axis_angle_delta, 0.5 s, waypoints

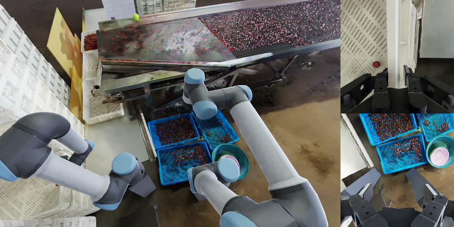R 250 -55 628, 3 0 -100, -3 -100 0, 85. L -36 748 241, -11 27 -96, 36 -89 -29, 20. Camera -191 16 1292, 56 3 -83, 5 -100 0

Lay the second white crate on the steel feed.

right position: 0.0 0.0 0.0
left position: 0.1 -0.3 1.9; rotation: 0.91 0.20 0.37 0.3; gripper: 0.0
